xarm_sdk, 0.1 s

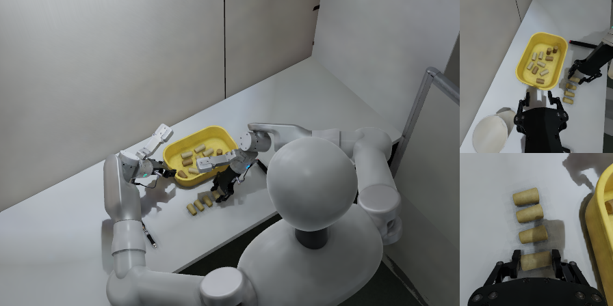R 460 0 33, 8 50 -86, 99 -17 0, 40. L 577 122 125, 28 -58 -76, -90 -43 0, 48. Camera -460 494 1695, 51 -30 -81, -51 -86 0
right.set_servo_cartesian([460.0, -0.2, 33.4, 180.0, -30.3, 80.5])
right.set_gripper_position(476)
left.set_servo_cartesian([577.4, 122.1, 124.6, -179.9, -40.1, -64.7])
left.set_gripper_position(581)

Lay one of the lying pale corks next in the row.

right.set_servo_cartesian([460.2, 3.1, 27.0, 179.9, -30.4, 80.6])
right.set_gripper_position(378)
left.set_servo_cartesian([577.5, 122.2, 124.6, -179.9, -40.1, -64.7])
left.set_gripper_position(573)
